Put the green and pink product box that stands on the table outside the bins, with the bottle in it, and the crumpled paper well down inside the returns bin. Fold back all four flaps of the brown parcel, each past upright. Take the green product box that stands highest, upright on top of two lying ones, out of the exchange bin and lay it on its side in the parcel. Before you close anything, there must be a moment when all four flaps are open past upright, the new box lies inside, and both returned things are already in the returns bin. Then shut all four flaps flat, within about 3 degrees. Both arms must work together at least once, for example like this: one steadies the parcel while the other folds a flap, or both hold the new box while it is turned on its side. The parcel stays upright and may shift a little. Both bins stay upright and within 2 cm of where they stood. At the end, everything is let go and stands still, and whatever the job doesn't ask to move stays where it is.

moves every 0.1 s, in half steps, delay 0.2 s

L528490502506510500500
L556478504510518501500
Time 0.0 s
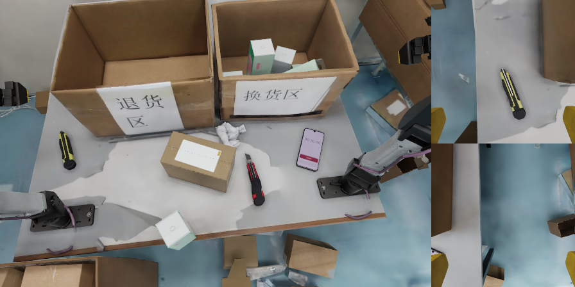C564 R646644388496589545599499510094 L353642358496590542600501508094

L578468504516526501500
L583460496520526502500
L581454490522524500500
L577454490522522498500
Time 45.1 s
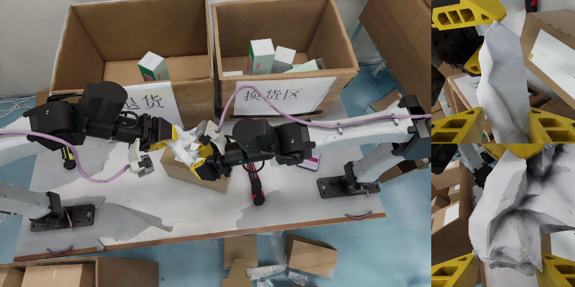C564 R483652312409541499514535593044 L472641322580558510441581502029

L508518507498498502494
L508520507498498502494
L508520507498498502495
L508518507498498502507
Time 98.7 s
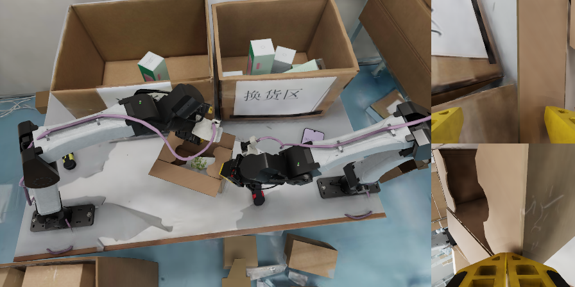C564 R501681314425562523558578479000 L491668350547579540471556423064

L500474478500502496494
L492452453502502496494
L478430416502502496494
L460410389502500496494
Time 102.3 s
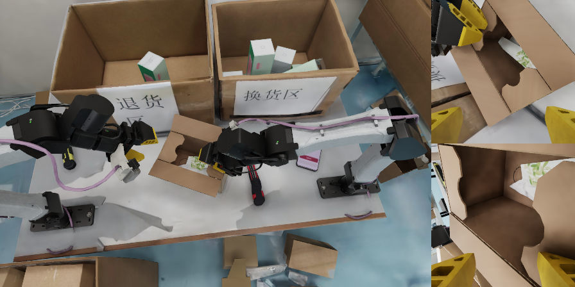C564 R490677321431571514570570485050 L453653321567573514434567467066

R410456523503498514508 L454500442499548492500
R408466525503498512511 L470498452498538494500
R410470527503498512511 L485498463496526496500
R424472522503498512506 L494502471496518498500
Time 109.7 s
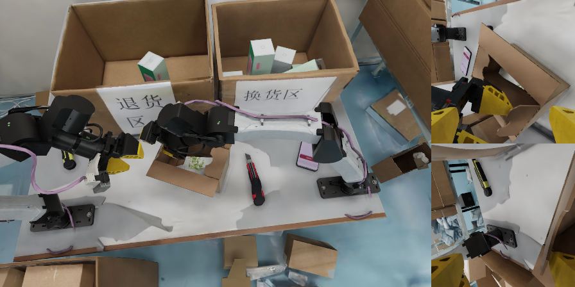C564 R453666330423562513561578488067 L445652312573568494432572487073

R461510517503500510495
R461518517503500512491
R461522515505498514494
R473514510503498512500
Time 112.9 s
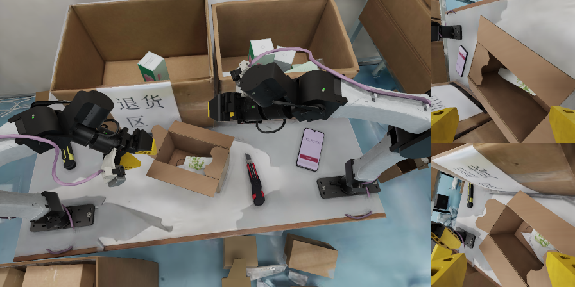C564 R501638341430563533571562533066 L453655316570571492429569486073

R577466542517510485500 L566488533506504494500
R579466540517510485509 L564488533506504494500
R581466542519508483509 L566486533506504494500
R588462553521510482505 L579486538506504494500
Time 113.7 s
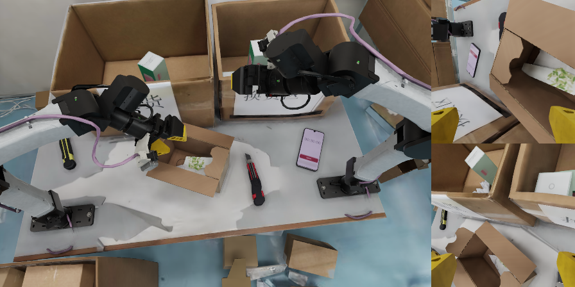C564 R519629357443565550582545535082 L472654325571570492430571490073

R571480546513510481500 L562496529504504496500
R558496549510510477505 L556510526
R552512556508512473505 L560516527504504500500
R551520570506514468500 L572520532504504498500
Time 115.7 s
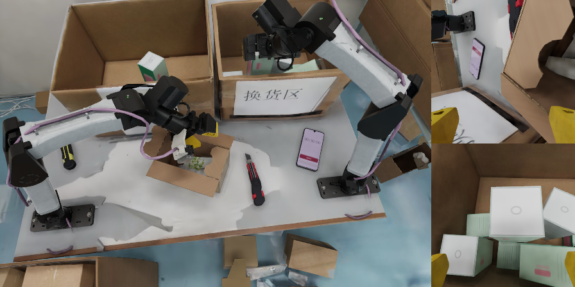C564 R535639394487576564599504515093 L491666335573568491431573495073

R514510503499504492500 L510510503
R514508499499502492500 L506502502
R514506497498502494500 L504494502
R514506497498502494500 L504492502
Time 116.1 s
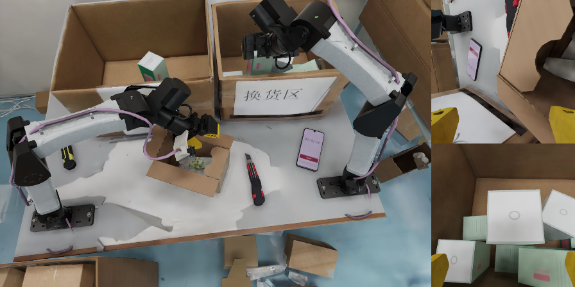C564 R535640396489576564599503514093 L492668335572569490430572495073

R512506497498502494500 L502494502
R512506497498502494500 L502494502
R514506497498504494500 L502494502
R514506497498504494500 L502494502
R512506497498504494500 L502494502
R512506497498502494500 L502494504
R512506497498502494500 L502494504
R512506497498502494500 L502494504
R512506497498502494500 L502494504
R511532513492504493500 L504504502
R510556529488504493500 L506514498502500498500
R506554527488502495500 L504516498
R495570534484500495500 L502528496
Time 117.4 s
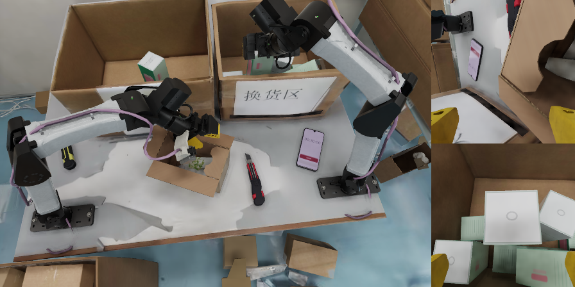C564 R536641397491576564599501513093 L493668335573568491431573495073

R485572535484496499500 L502536496500502504500
R484556527488496503500 L500532498
R486560527488496503500 L502534496
R484560529488496503500 L500538494
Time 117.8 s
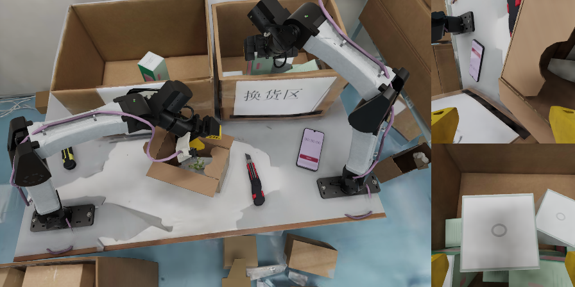C564 R538650403496580559599497510093 L494670334573567490432573496073

R484558529492496503500 L505542490
R484560529492496503500 L511542491
R485544515494496504500 L517534493
R483522509498496506500 L519528493
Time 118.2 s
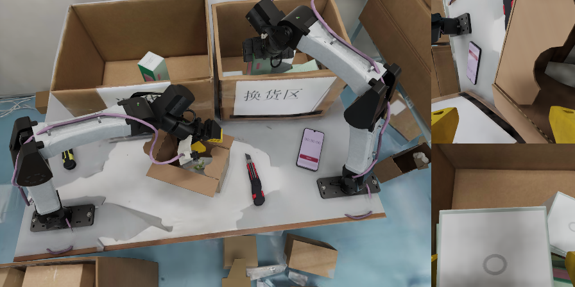C564 R538658408496583556599497510093 L495673333573568490432573497073

R486512501498496506492 L518524495
R490512499496496504492 L522518496
R492512495496498504484 L524512498
R492512495496498502484 L526506500
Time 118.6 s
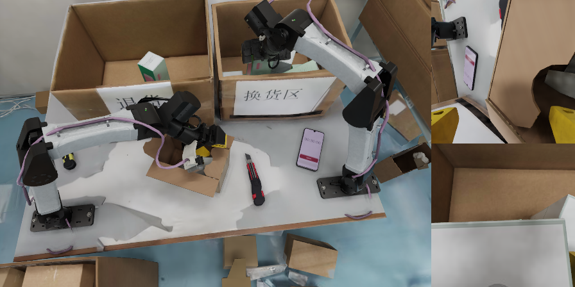C564 R537660410496583556599498511089 L498678331572568488431572498073

R494512496496498502484 L518502501
R496512496496498502484 L510500505
R496512494496498502484 L510498505
R496514494494498502484 L516494503
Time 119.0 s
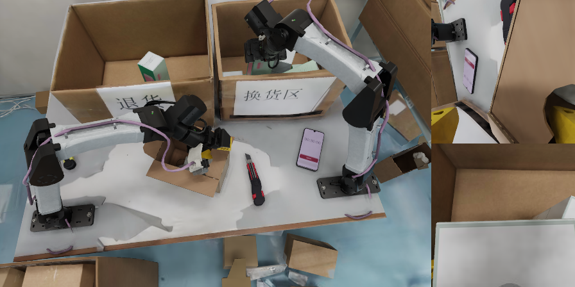C564 R536660410495582556599499511069 L501679330572568488431572498073

R496514494494498502492 L514486503
R496514494494498502492 L508482501
R496490496498498502492 L500482502
R496466496502498502490 L496482502
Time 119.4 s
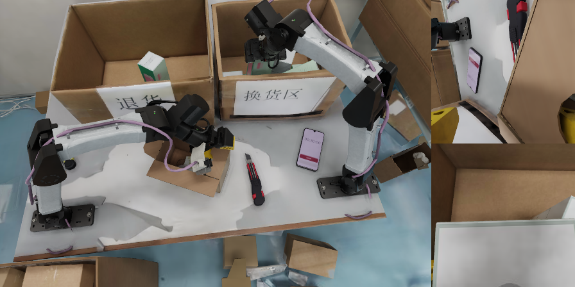C564 R536660410495582556599499511068 L504677330573567489432573498073

R496440494506498502490 L496482500498496504500
R498414494512498503490 L496482500498496504500
R501394488521494508490 L498478498498496502500
R507386483527492508490 L500476498496496500500
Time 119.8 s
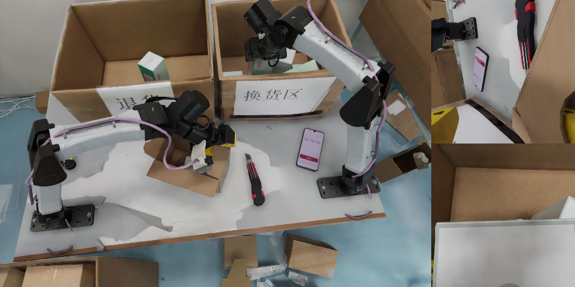C564 R537658410495583555599498512068 L504673330574567490433574499073

R509406481526492506490 L500482498
R512390471533488511490 L504482494496496498493
R517372467541486513490 L509478491496498494493
R517362463547484518490 L519480487495498492489
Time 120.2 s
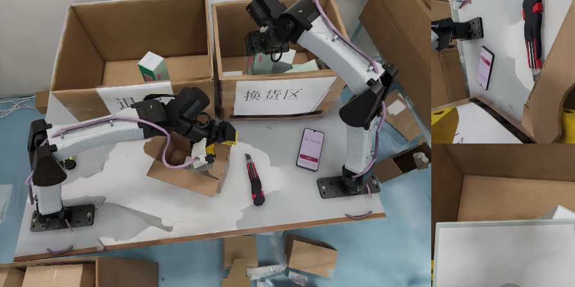C564 R536651408493580559599497516068 L505669330575565490434575498072

R511354467553484520490 L529476486495498488493
R504360470552482524490 L537482485495498484491
R498366476552482524490 L541492485495498484495
R492370477552480526490 L539508485495498484492
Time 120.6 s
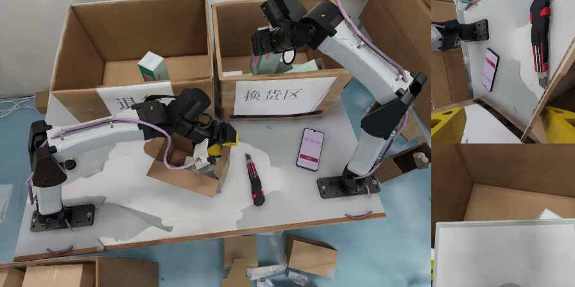C564 R539639401485572568597497525068 L508667328577563489436577497059

R488370475552478528490 L537522487495498486494
R484368473552476532490 L525524492495498490500
R482364471551474536490 L514518497494498494500
R480368472547476538490 L487486507496498498507
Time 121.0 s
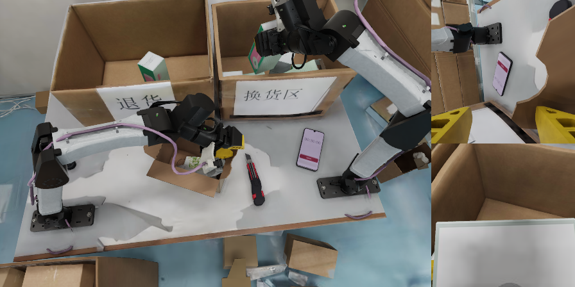C564 R539631397474561575593496536068 L513667326582557489443582497050

R476374472543476537490 L465460513496498502508
R474380472541476537490 L445440516496500506505
R478394478533480535490 L449436514
R480396474533480535490 L435416513494496500506
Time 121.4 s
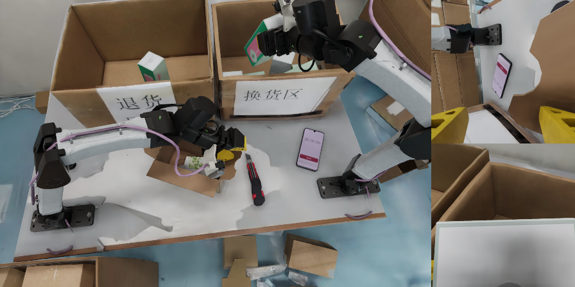C564 R537623393462548579589496545068 L513669326581557488442581495057

R480392470533480535490 L421414506490492497506
R479388464535478537490 L408420503484490501500
R484390467531480536490 L424444500486490501500
R485388465533480539490 L422458500482488505500
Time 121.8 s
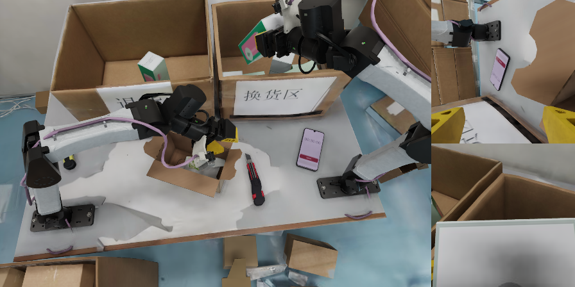C564 R534621391454542578585496552068 L505661328580558489441580492062

R483390463533480539490 L416472498475486508500
R481390456533478539490 L402470499471482510500
R485392463529480536490 L420466500478486504500
R485390461529480538490 L418460496476486502508
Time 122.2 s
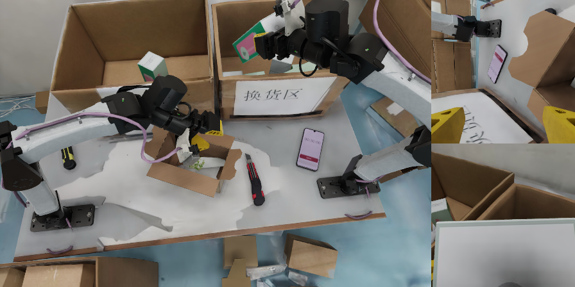C564 R532618388446535577581496559068 L495655330580559490440578482062

R485390457531480540490 L416462492474484504508
R482392448531476540490 L402466493469482506505
R487396457529480538490 L422470492476486504500
R484392449529478540490 L421468490469482506500
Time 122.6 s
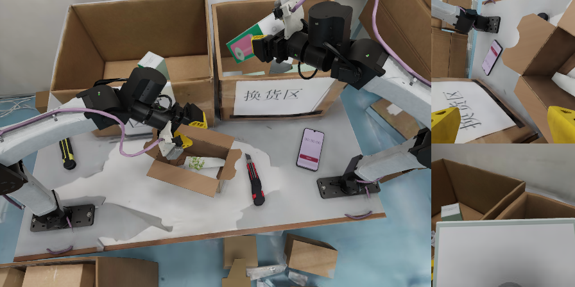C564 R529616385439529574577497564068 L484650331580560491441575470070

R479392438531474544490 L419468488463478507500
R486396445527478542490 L431480489467482508500
R483398437527474544490 L431476487465478505507
R479396430527474546490 L435478483461476507507
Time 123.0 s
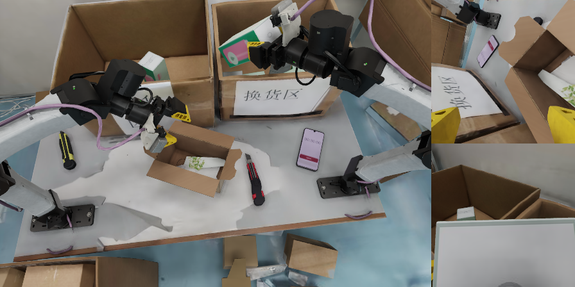C564 R525616380432524569570497571068 L474645332579560492443569456070

R474402418527470546490 L433478485455470509507
R469404411526466548490 L433474487451466508500
R471402412526466550490 L439472483451464506505
R471402410524466552490 L443470484451464506500
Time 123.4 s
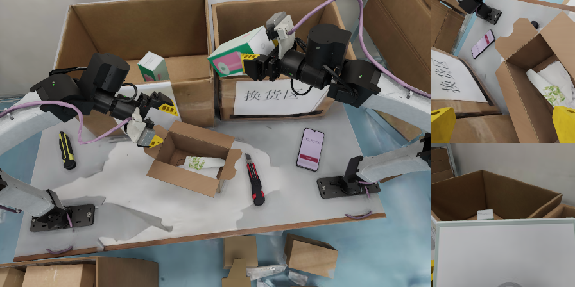C564 R519617372424518562563498578068 L467642332578562492447559439079

R460408397522458552490 L449468482452464504505
R452414388520454552490 L451468484452464504500
R451426384516452551490 L455466485454466502505
R451438384514450549490 L457464485458468503500
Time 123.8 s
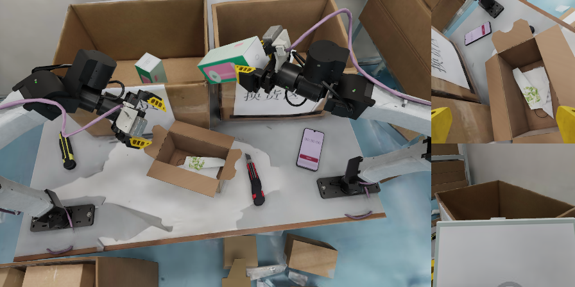C564 R514617364417508556555496583068 L460639332577564493458541419084

R465440409513460545490 L463468485466474501500
R464458417509464541490 L465468485466474501500
R455476412507460539490 L463470485464472501500
R456480416505462535490 L465470485470476500500
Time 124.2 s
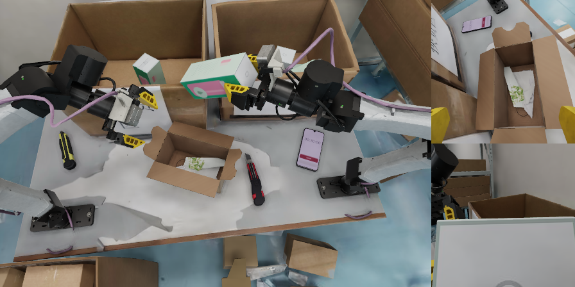C564 R507617353410496543543497590068 L457637332576565492470524408088

R456498416504460532490 L463468485468472500506
R456514418502460528490 L461464483464470501506
R460522423502464528490 L467468485472476500500
R469494433503470536490 L473474486482484499500
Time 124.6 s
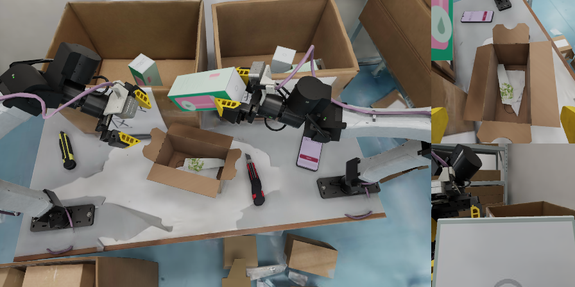C564 R500623344406490532532497595068 L454635332575566492482509402092

R492442451505480544490 L479482486490492497500
R497420456506482551490 L483484487494496498500
R501416460504484552490 L485484489
R497428460504482550490 L485484489
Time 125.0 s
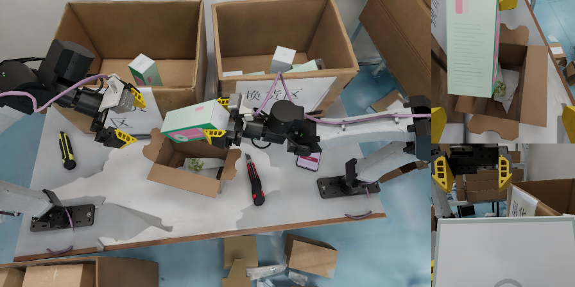C564 R492641337402497521521498598068 L452633331575566493490500401093

R501434464503484542490 L487482491
R505436466503486538490 L487482491
R509428467503486540490 L487482491
R509424467503486540490 L487482491
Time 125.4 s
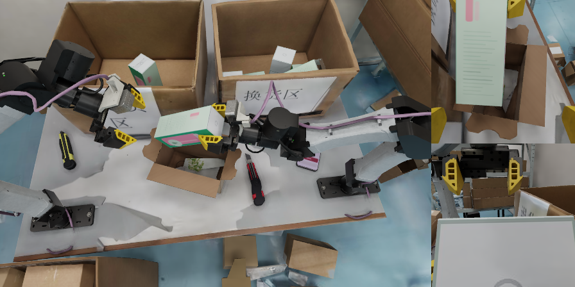C564 R489643334402491517517498599068 L451633331574566492490499400093

R508430469501488538490 L487482491
R508434471501488536490 L487482491
R508434471501488536490 L487482491
R508434473501488534490 L487482491
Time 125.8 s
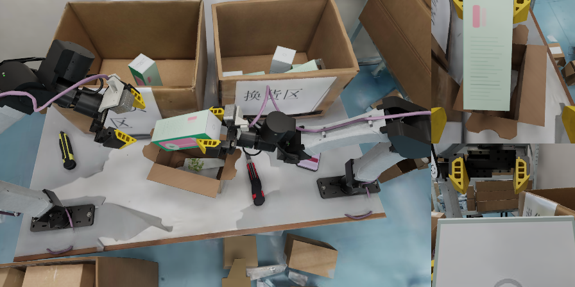C564 R487645332402488514515498599068 L451633331574566492490499400093

R510434473501488534490 L489484491
R514430475501490534490 L492488493
R516426477501490534490 L496494498
R518424477502490532490
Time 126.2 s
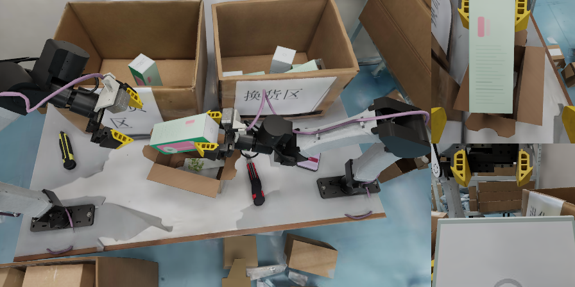C564 R486647331402487513513498599068 L450631330576565493491500400093

R518422479500492532490
R518424479500492532490
R518424479500492532490
R517424481502492530490
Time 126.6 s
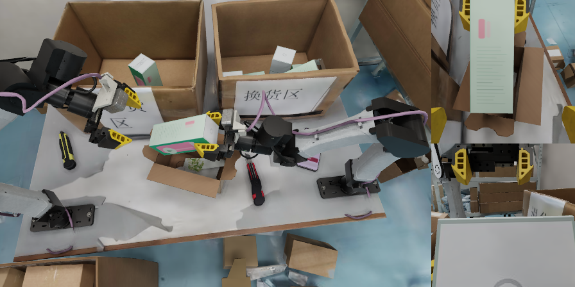C564 R485647331402486512512498599068 L450631330576565492491499400093

R517426483502492530490
R517426483502492530490
R517426483502492530490
R517426483500492530490
R517426483500492530490
R517428485500494530490
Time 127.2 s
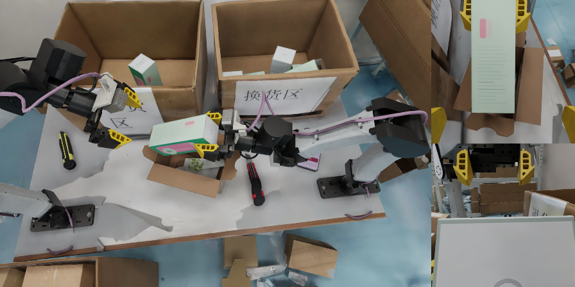C564 R485646330402485511512499599068 L450631330576565493491499400093

R517432485502494528490
R517432487502496526490
R515436487502496526490
R515436487502496526490
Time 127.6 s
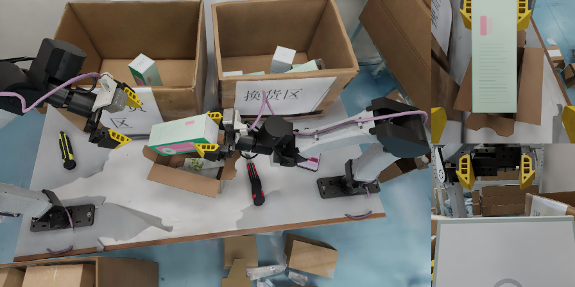C564 R486645330402484511511499599068 L450631330576565493491499400093

R515436487502496526490
R515436487502496526490
R515436487502496524490
R515438487502496524490
R515440489500496524490
R515440491500496524490
R515442491500496522490
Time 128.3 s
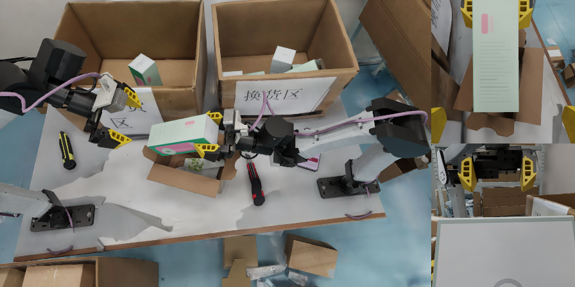C564 R486645330402482510511499599068 L450631330576565493491499400093

R515444491502496522490
R515446491502496522490
R515446491502496522490
R515446491500496520490
R515448493500496520490
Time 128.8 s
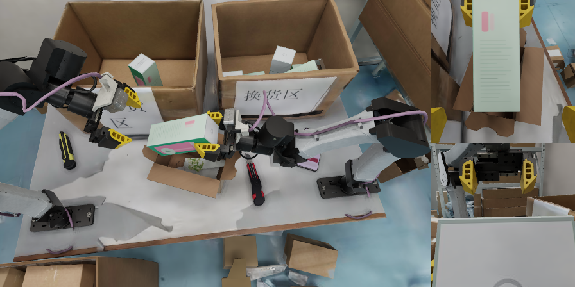C564 R486644329402481510510499599068 L450631330576565492491499400093

R515448493500498520490
R515448493500498520490
R515448493500498520490
R515448493500498520490
R515448493500498520490
R513452493501498518490
R512458495501498516490
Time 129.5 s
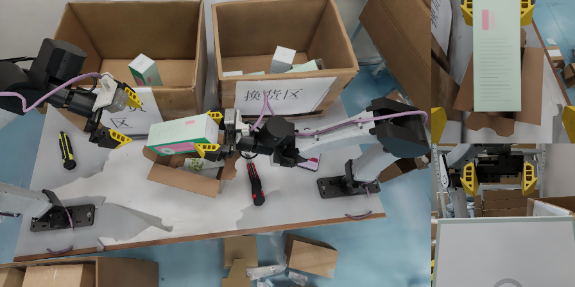C564 R486643329402480510510500600068 L450631330576565492491499400093

R510466497501498512490
R508472499501498510490
R508474499501498508490
R508476499502500506490
